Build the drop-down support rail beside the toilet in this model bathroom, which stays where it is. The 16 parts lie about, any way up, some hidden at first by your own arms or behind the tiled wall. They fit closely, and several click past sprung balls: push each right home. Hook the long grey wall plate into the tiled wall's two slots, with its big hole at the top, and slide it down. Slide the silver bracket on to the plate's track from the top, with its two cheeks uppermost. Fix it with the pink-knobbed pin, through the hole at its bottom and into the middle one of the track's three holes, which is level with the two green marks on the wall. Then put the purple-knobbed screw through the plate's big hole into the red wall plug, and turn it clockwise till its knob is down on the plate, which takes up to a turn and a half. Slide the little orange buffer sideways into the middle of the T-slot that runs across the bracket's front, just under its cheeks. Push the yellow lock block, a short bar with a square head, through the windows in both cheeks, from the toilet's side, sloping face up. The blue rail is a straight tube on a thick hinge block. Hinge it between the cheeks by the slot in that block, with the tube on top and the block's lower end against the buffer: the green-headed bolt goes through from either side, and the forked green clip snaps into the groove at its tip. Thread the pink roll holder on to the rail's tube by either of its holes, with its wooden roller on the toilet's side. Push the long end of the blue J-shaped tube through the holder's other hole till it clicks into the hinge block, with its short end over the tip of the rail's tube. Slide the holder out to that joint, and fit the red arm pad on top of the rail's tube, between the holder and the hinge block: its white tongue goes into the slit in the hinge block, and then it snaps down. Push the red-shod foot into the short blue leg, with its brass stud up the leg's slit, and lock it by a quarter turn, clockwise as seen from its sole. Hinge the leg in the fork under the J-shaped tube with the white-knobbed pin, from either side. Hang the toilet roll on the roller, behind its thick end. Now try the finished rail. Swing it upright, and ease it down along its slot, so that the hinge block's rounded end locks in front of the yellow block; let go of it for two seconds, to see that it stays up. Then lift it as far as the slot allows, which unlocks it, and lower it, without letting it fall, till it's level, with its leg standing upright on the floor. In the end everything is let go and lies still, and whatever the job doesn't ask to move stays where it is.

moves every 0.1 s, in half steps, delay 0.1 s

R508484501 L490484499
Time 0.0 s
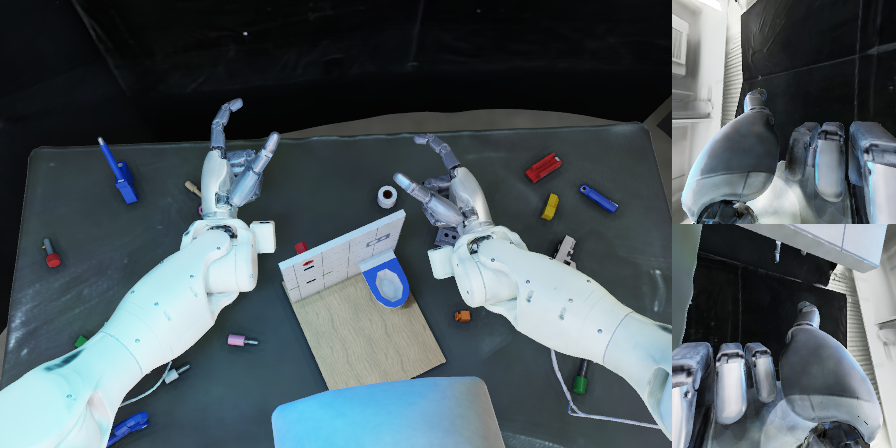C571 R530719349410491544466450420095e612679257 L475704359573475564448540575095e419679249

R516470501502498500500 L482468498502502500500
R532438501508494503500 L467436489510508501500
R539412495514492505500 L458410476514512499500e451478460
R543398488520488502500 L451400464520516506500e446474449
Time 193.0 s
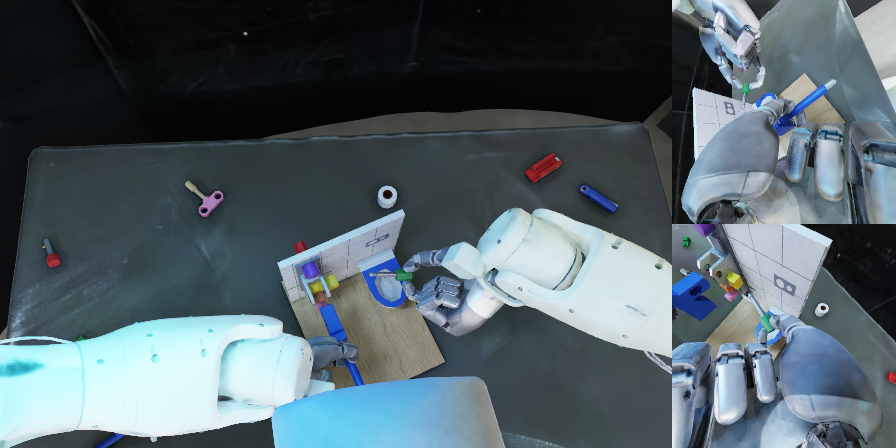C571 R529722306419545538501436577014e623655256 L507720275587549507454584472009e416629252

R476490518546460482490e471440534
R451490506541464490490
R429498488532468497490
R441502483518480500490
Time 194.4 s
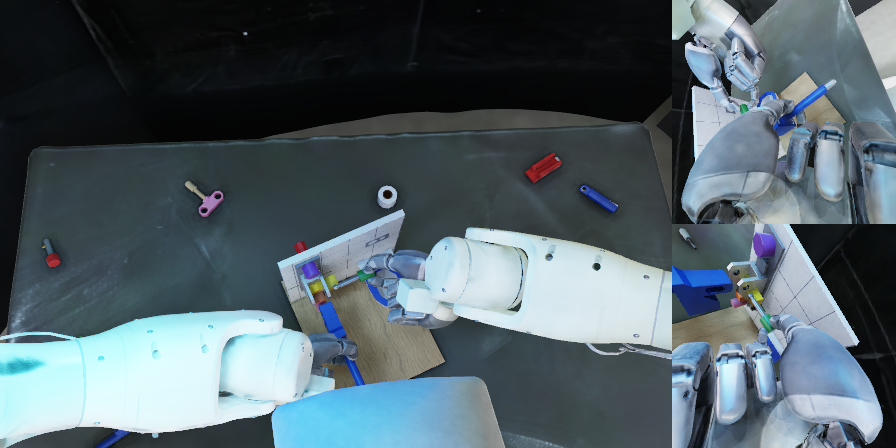C571 R515721306413542527472414543014e613645266 L506720276586550507454584470009e416628252

L498502502e516476505
hold
hold
hold
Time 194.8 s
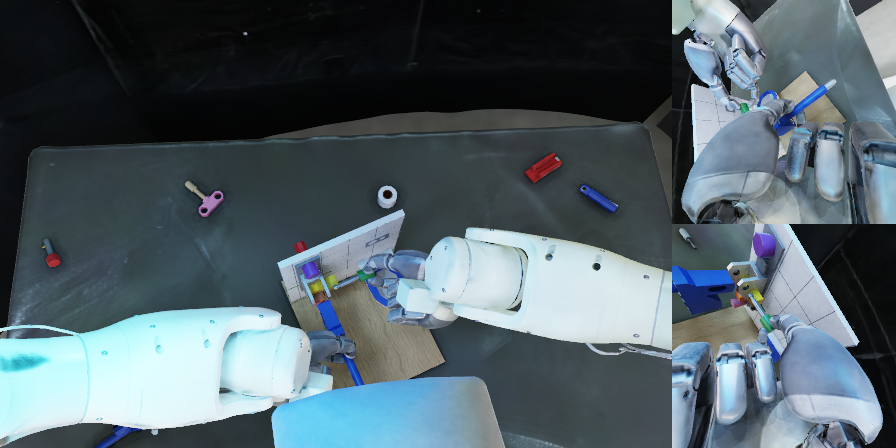C571 R515721306413542527472414543014e613645266 L506720277586550506454584470009e418625253

hold
L500500504
L497498506
L497498506
L497500508498500498493
L498502504e512484503
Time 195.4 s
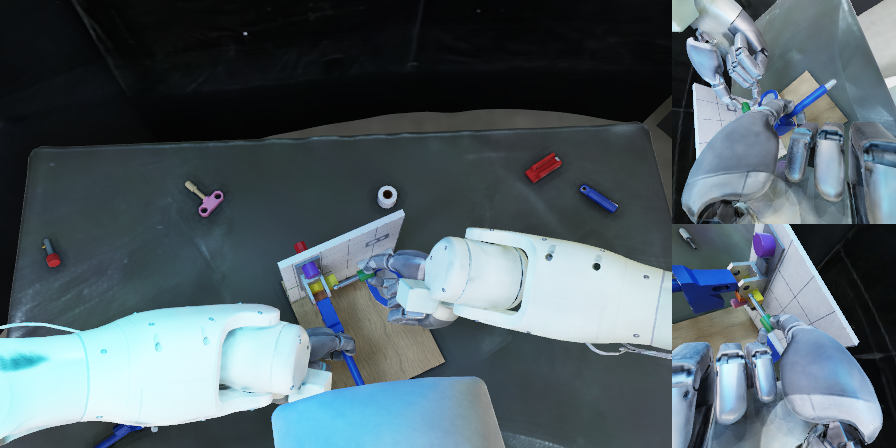C571 R515721306413542527472414543014e613645266 L506720278587549506455584470009e418625253

Le512484503
hold
hold
hold
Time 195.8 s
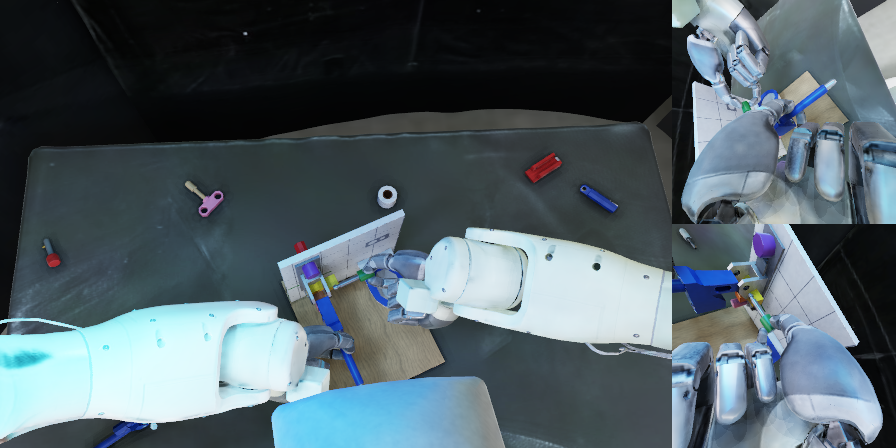C571 R515721306413542527472414543014e613646266 L505720278587549506455584469009e419623253

R498500498 L497500508
R494498497498502502490 L495500514
R494498497 L495500514
R496500498e489476507 L495500514
Re487470507 L493500515500498502493e514482503
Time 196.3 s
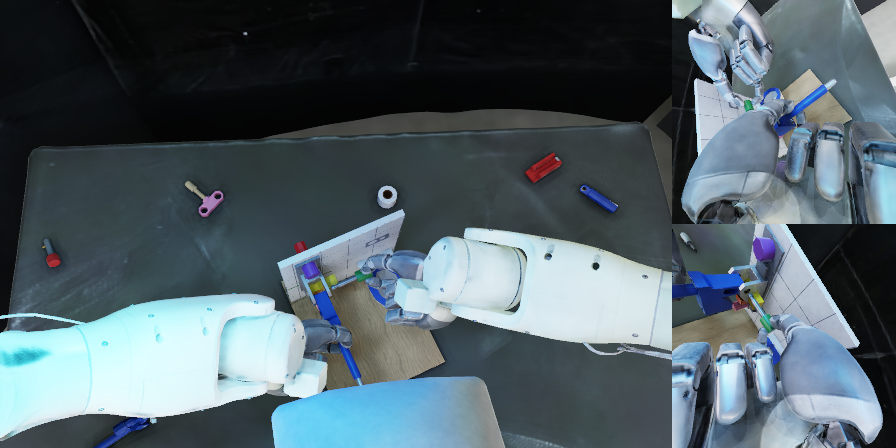C571 R514721306413541527473415545014e612645266 L505720281587549506455584469009e420622253

L493500515e518480504
L497500512
L497500508
Re492480503 L498500504
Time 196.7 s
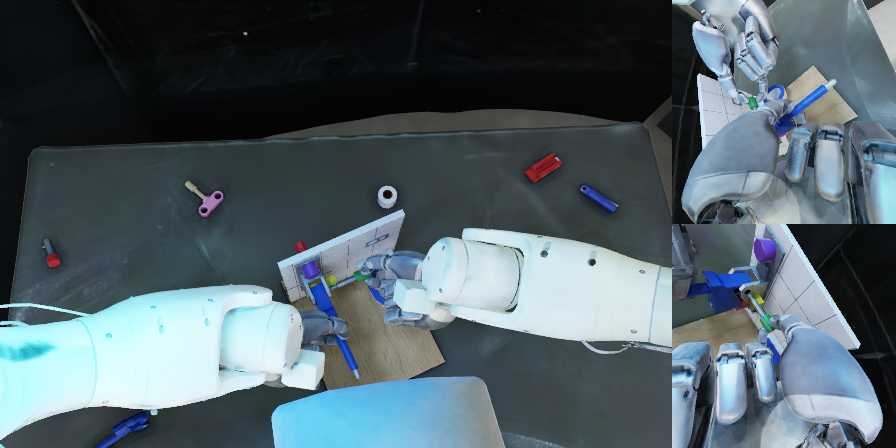C571 R514721306413541527473414544014e611642267 L503720284587550507455583469009e422620253

Re492480503
hold
hold
hold
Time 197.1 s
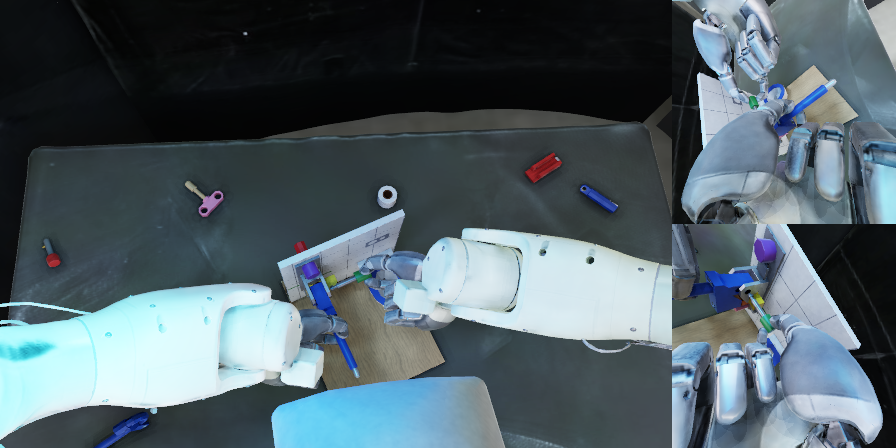C571 R514721305413541527473414544014e610641268 L503720284587550507455583469009e422620253

hold
hold
hold
hold
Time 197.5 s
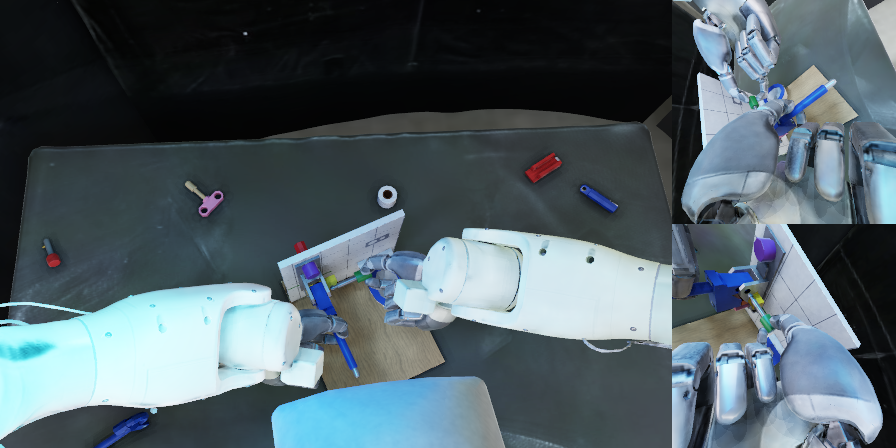C571 R514721305413541527473414544014e610640268 L503720284586550507455583469009e422620253

hold
R498500498
R494500497
R492500497
R492500497
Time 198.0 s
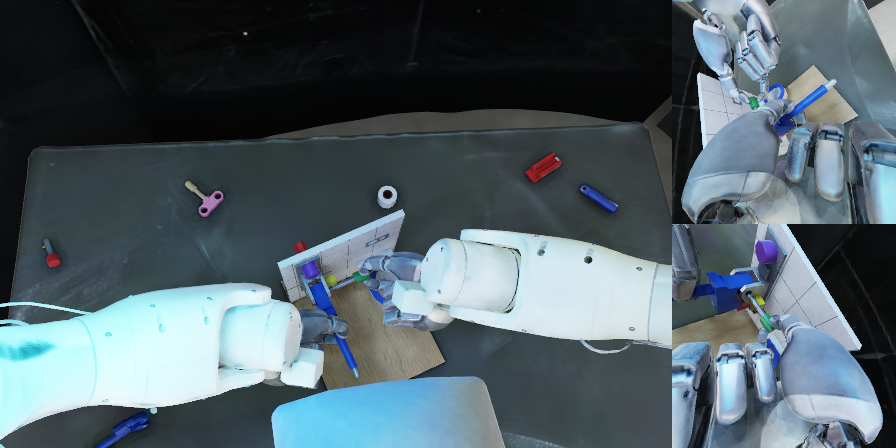C571 R513721305413541527473414544014e609640268 L503720284586550507455583469009e422620253

R492500495e487482507
R492500495e483478507
R491498493
R492500495
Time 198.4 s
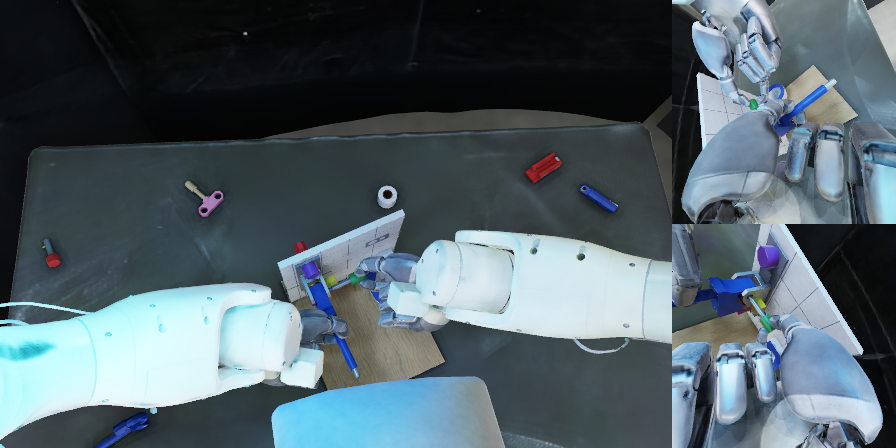C571 R511721305413541527474414544014e607638269 L503720284586550507455583469009e422620253

R496500496
hold
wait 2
R494502495500502502490
R489502493
